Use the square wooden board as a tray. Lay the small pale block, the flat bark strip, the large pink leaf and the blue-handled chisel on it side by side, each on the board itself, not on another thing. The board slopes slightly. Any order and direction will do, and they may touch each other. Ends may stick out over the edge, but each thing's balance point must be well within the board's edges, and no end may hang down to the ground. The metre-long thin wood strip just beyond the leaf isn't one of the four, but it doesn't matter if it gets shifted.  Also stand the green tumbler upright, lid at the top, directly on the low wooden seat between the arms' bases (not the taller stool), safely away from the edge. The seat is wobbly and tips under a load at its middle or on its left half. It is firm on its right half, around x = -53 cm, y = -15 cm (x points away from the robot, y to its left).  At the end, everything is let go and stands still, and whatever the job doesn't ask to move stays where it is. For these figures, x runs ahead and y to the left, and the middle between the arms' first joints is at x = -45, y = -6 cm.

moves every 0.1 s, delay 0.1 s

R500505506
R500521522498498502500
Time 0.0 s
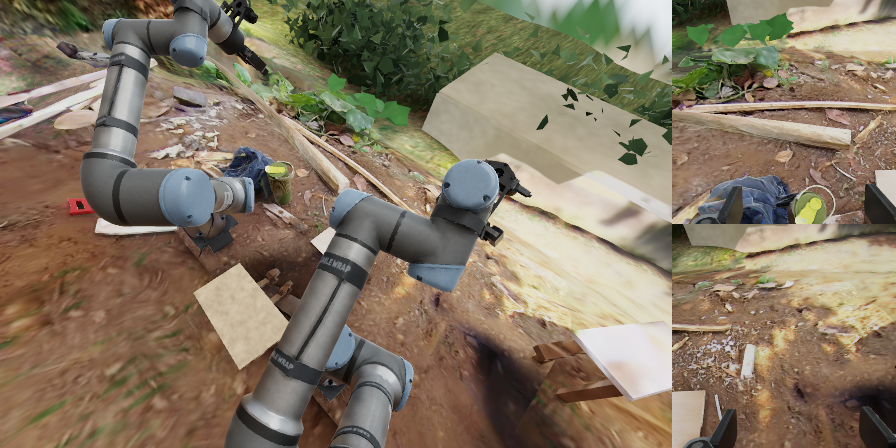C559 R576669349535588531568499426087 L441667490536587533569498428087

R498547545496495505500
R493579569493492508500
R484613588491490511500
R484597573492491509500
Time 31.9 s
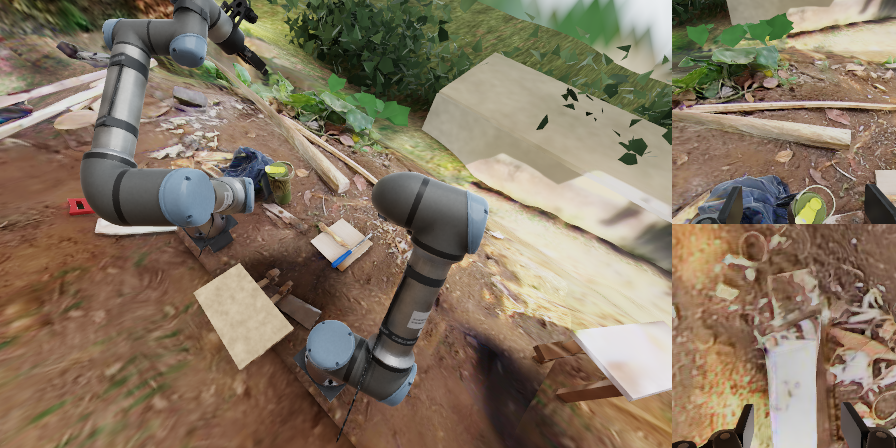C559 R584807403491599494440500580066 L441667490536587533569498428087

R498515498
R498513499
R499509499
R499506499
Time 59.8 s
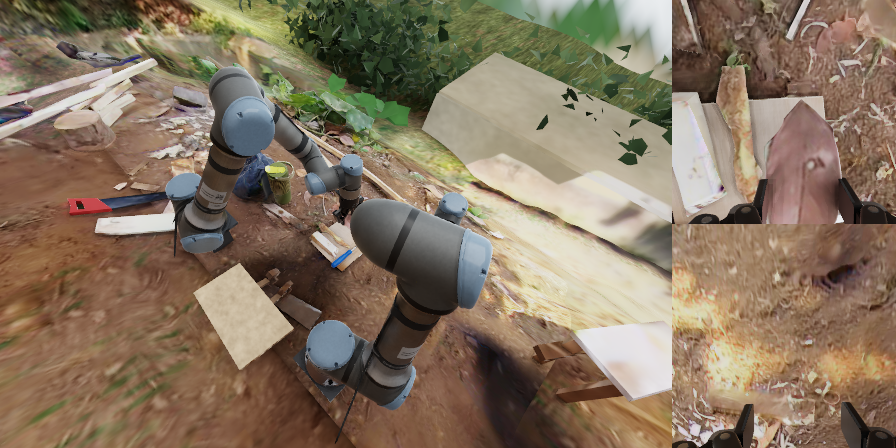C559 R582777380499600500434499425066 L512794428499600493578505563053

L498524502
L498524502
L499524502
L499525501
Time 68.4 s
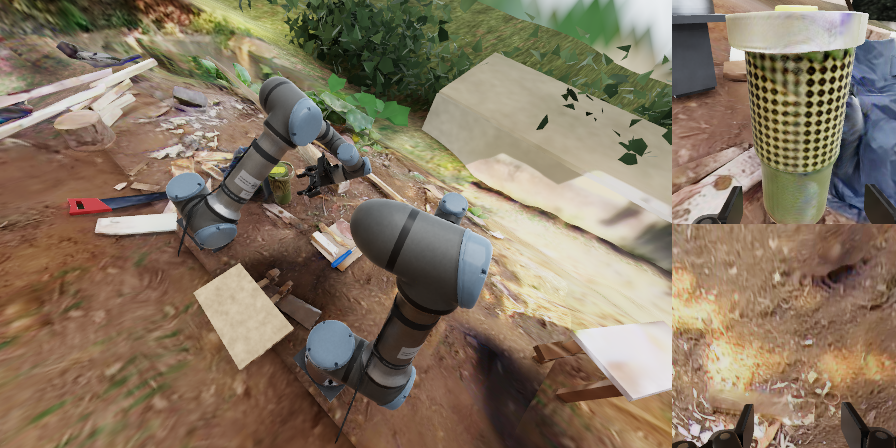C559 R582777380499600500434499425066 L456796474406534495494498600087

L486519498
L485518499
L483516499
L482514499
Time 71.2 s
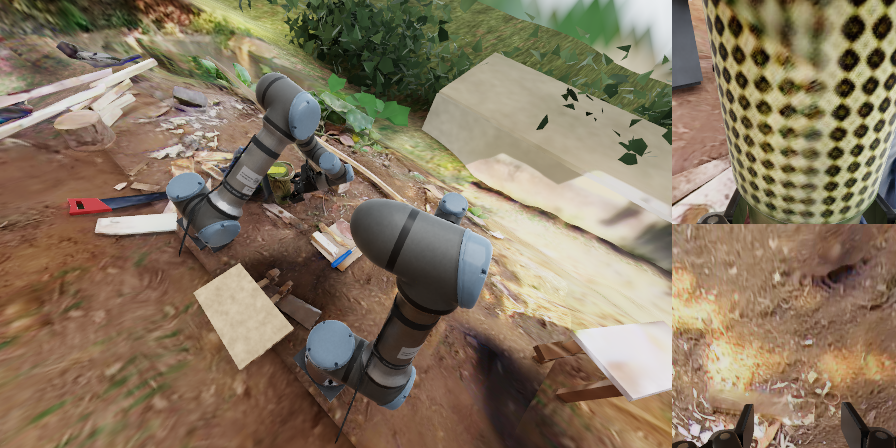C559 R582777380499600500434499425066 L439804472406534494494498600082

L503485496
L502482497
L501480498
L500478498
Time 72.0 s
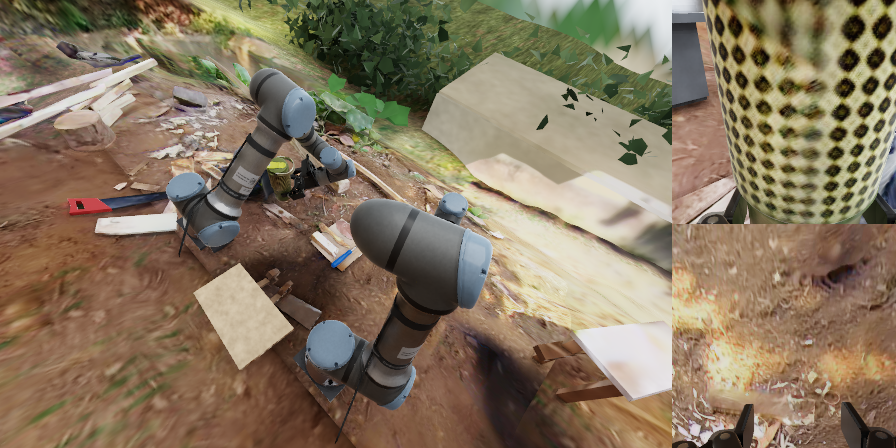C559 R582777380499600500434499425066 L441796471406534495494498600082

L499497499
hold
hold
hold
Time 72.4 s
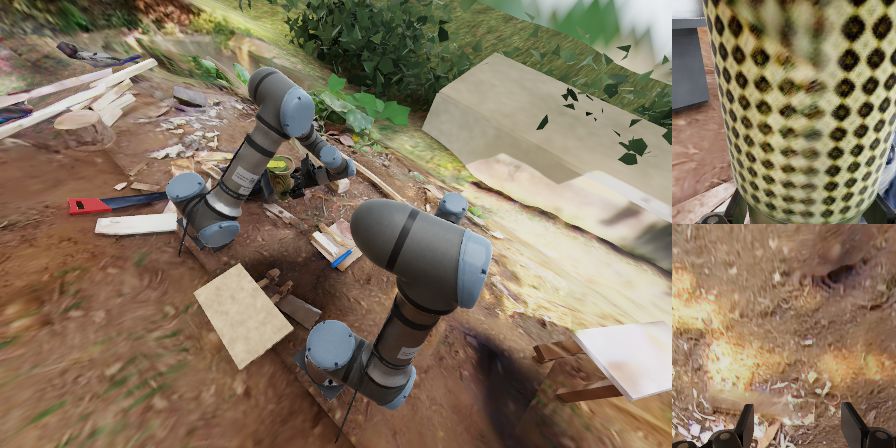C559 R582777380499600500434499425066 L440794471406534495494498600082

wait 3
L502499497
L505496487500498499490
L511491471501495498490
L518485451502492496490
L524478429503489495490
L529471408504486494490
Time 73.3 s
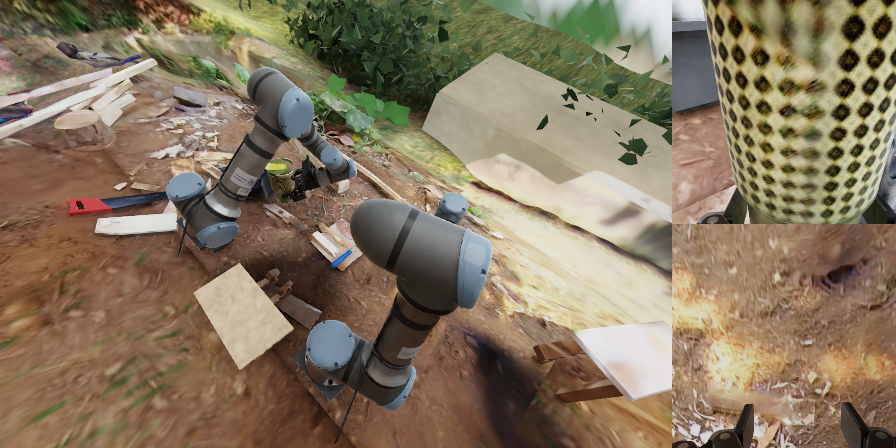C559 R582777380499600500434499425066 L443793465407535492490498599082

L531465388504484493490
L532459371504481493490
L524467397503485495490
L522463387503483495490
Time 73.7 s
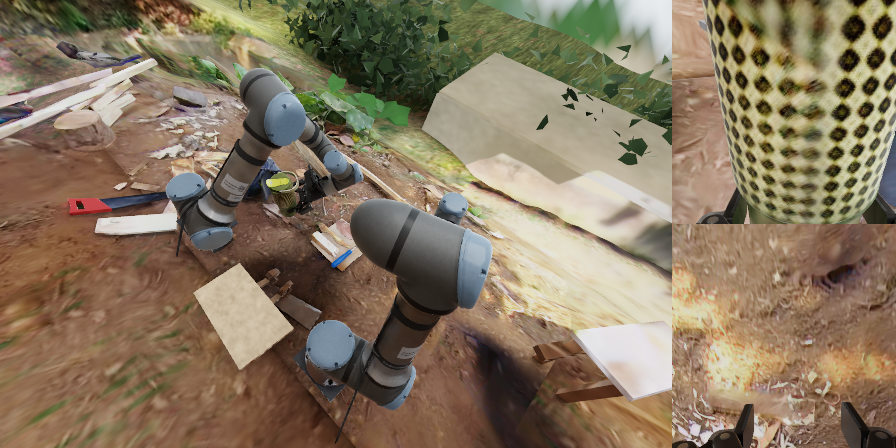C559 R582777380499600500434499425066 L450785440411541481477495597082

L519458377502482496490
L514465401501485497490
L511459386501483497490
L507453376500481498490
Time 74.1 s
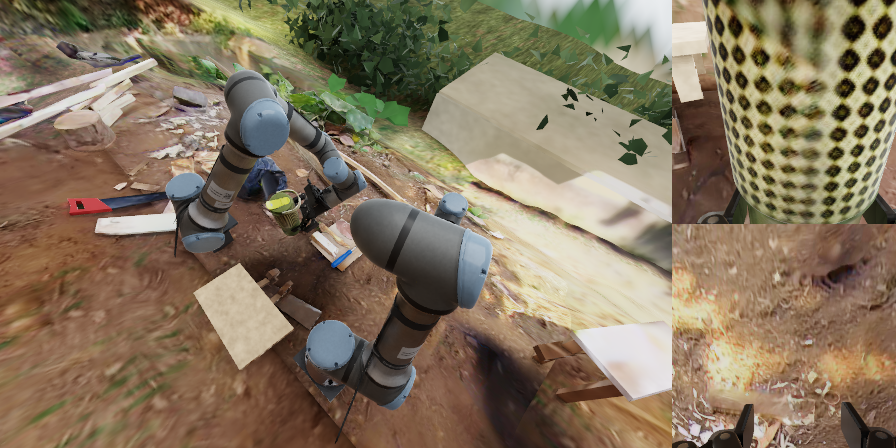C559 R582777380499600500434499425066 L454776413416544470464495593082

L504462400500485499490
L500456389499483500490
L496452383498482501490
L495461407498486501490
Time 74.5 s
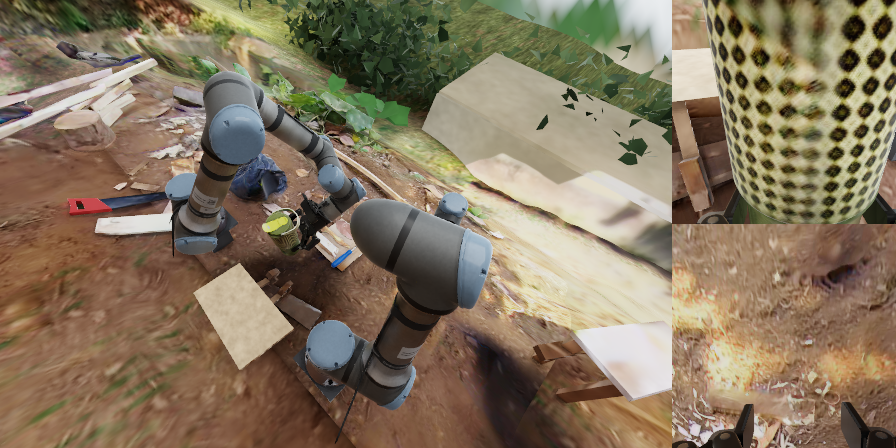C559 R582777380499600500434499425066 L456766386421546458451495587082

L492456400498485502490
L488453400497485503490
L484450397497484503490
L481450401496484504490
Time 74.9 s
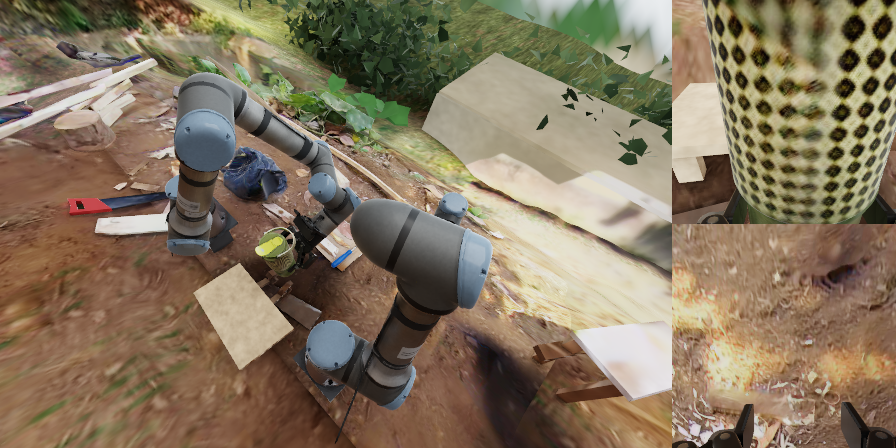C559 R582777380499600500434499425066 L454755362427544448440496580082

L480454412496486504490
L482461428496488504490
L486471448497492503490
L490481467498495502490
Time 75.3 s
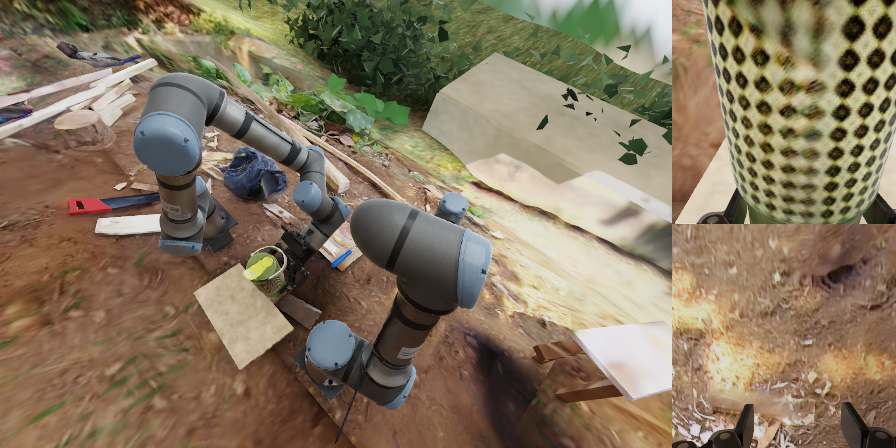C559 R582777380499600500434499425066 L449744340433540438431496572082

L494489481499497502490
L497494490
L499497495
L500498498
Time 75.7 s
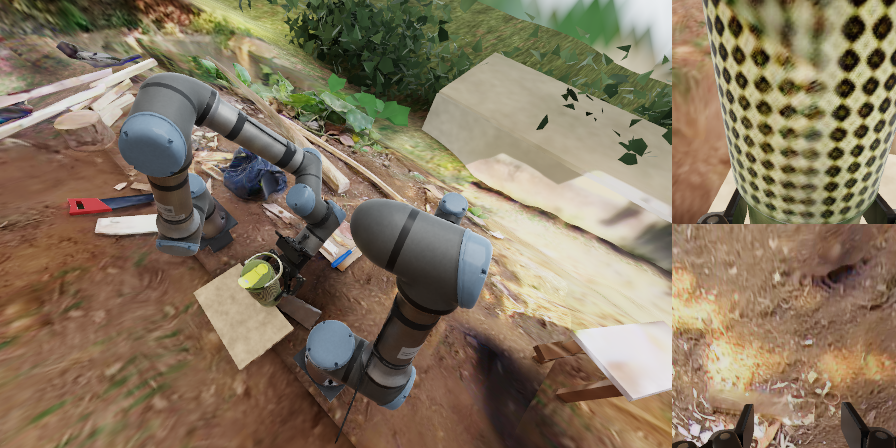C559 R582777380499600500434499425066 L447741334434538435429496570082

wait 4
L498502496
L496505491
L493507487
L491509485
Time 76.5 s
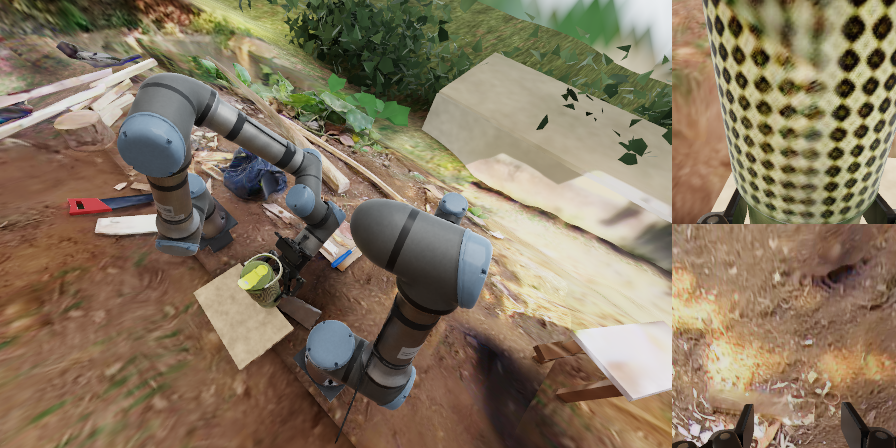C559 R582777380499600500434499425066 L447741333434538435429496570082

L490510483
L490510483
L490510483
L490510483
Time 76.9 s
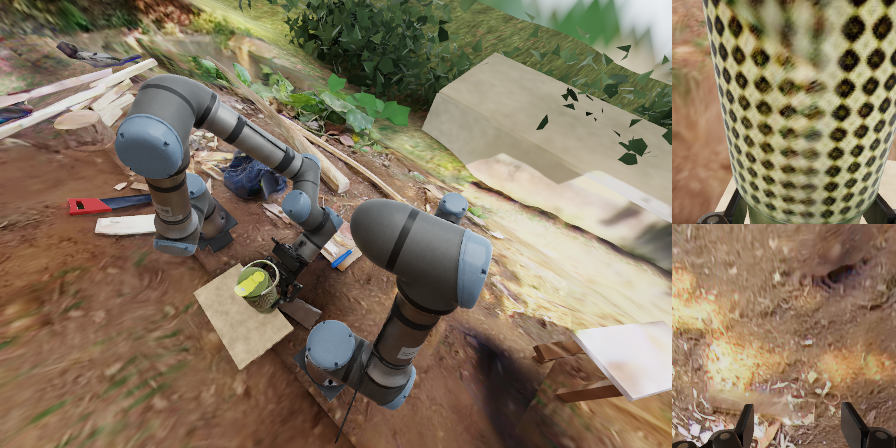C559 R582777380499600500434499425066 L445743329434538435429496570082

L490510482
L489511482
L489511482
L489511483
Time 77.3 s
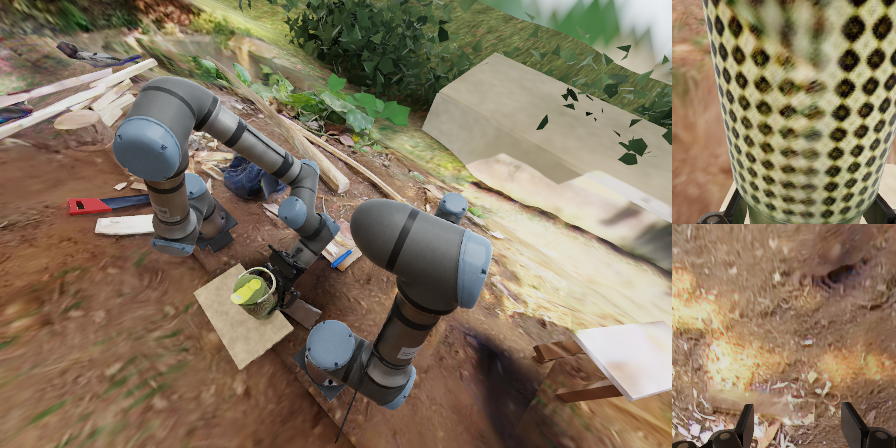C559 R582777380499600500434499425066 L443745324434538435429496570082

L490512483
L490513484
L491515486
L492517489
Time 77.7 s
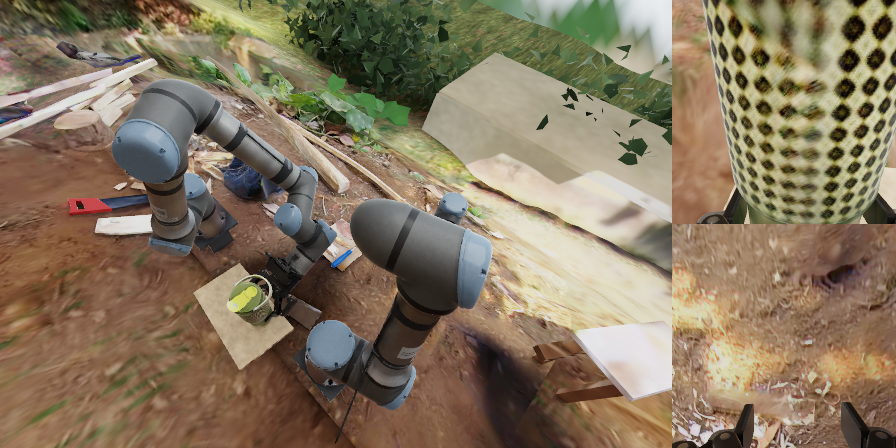C559 R582777380499600500434499425066 L440747320434538435429496570082

L494517492
L495517494
L497515496
L497514498
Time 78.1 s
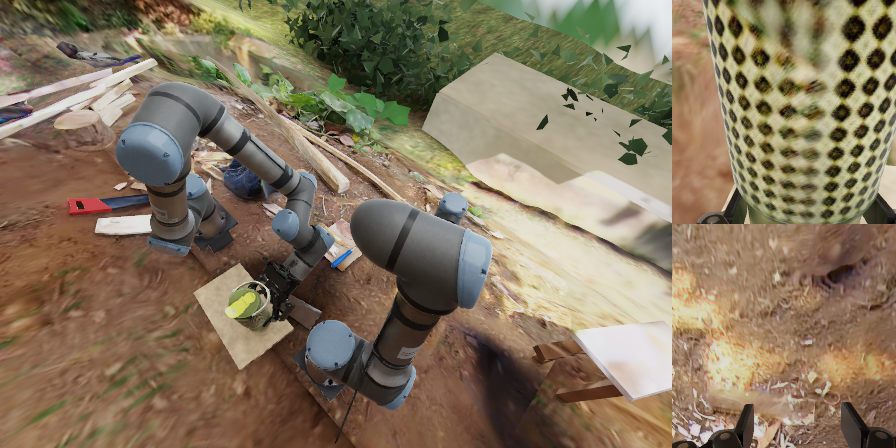C559 R582777380499600500434499425066 L439751318434538435429496570082

L498510499
L498507500
L499505500500500500514
L499503500500500500505
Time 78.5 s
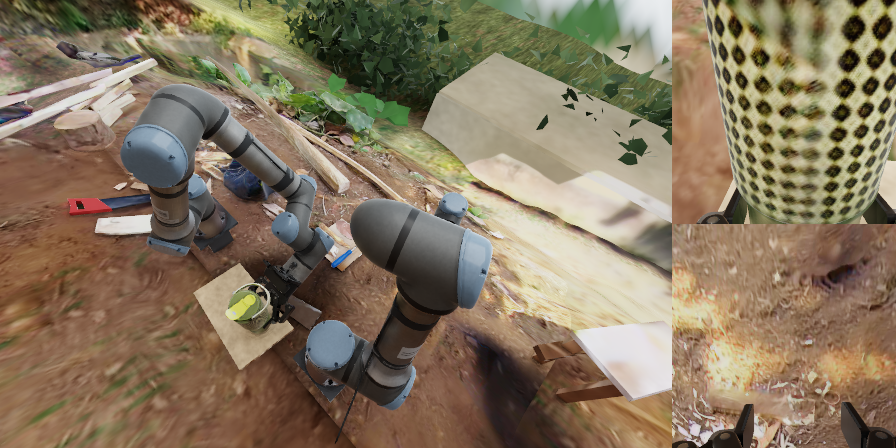C559 R582777380499600500434499425066 L439753318434538435429496570082

L499502500500500500505
L499502500500500500505
L499501500500500500505
hold
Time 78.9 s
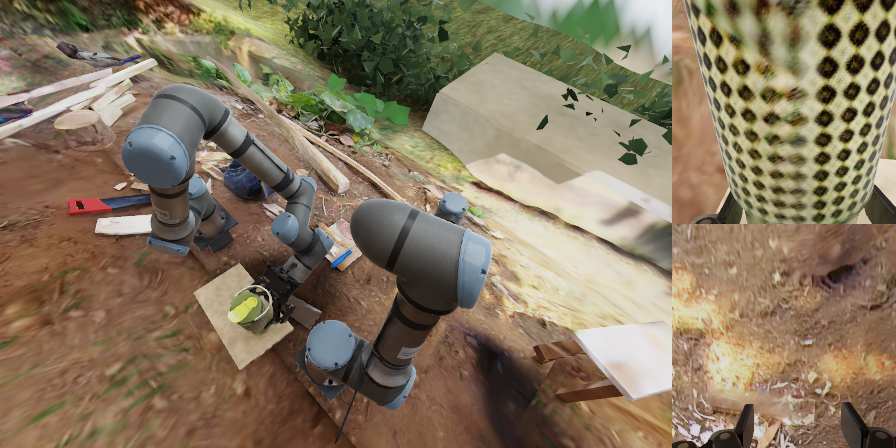C559 R582777380499600500434499425066 L438754318434538435428496570087

hold
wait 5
L504499504
L508498508
L511497511
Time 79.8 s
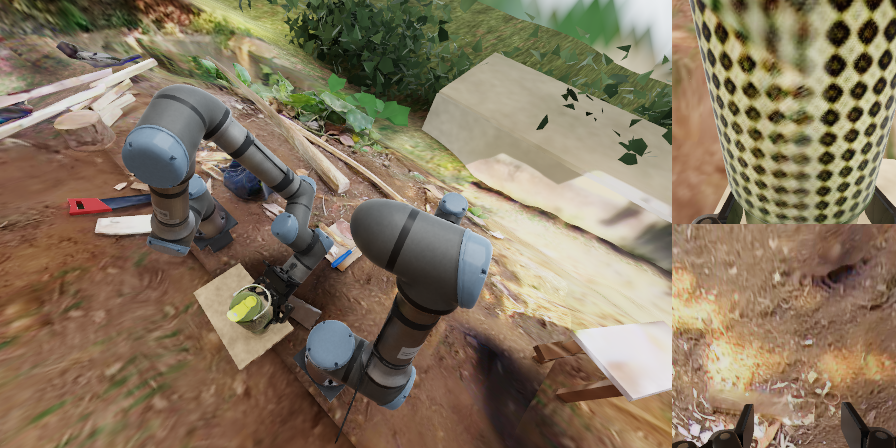C559 R582777380499600500434499425066 L438754318434538435429496570087

L514496514
L515495515
L516494515
L516493515
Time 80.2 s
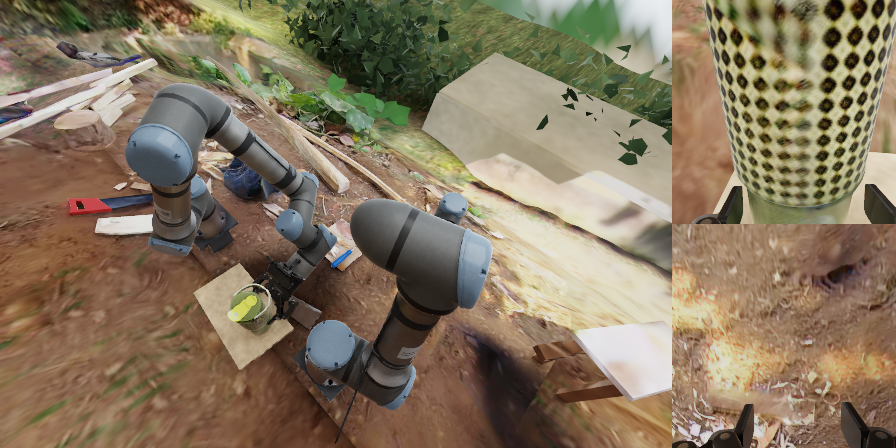C559 R582777380499600500434499425066 L441753321434538435429496570087

L515493515
L512494512
L511494511
L510494510
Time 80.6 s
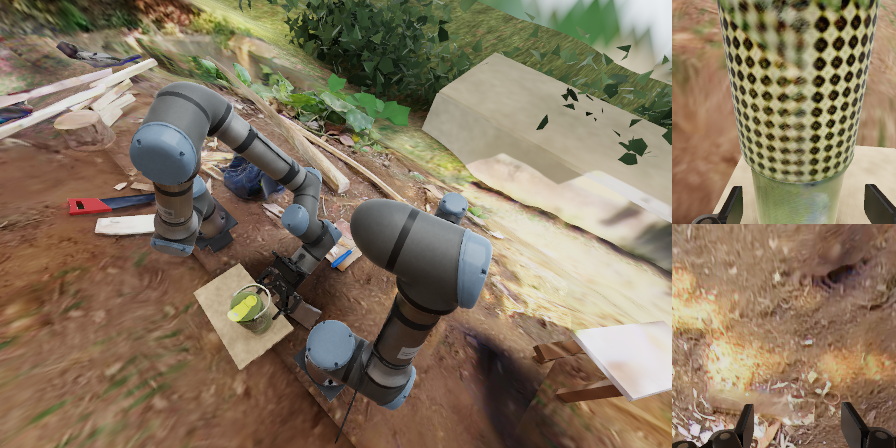C559 R582777380499600500434499425066 L444752324434538435429496570087

L509494509
L510492510
L511489510
L511486510
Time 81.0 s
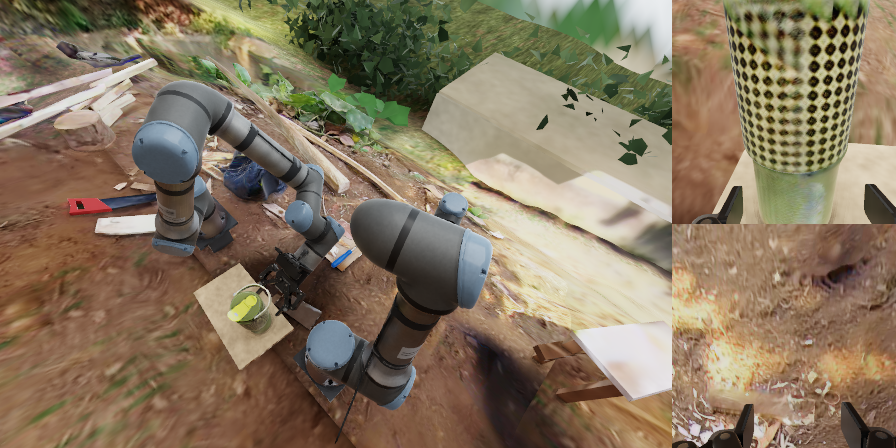C559 R582777380499600500434499425066 L446750326434538435429496570087

L511484510
L509482509
L508480508
L506484505
